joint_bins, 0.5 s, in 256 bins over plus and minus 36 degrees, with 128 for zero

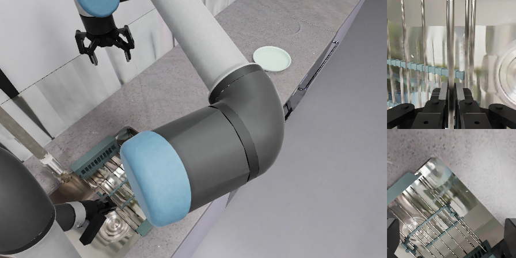R joints -205 -115 106 -81 -90 19, 332 -304 379, 0 0 -100, -68 -73 0, 85. L joints -255 -56 158 -222 -100 105, 184 -29 -10, -3 -53 -85, 3 85 -53, 5. Camera -211 6 856, 35 -45 -82, -79 -61 0

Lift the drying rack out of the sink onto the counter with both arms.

128 128 128 128 128 128 255 130 129 130 125 126 131 0
